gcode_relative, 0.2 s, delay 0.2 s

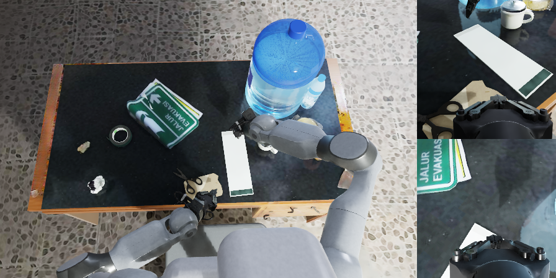R 622 -79 56, 36 26 -89, 57 -82 -1, 0. L 361 11 43, 57 -43 -70, -59 -81 1, 0. Camera 71 51 1381, 36 -1 -93, -3 -100 0

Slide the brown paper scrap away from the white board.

T1 G91 G1 X-0.2 Y-0.3 Z-0.4
T2 G91 G1 X8.5 Y-18.1 Z-6.6 A-0.2 B0.0 C-0.1 S0.0
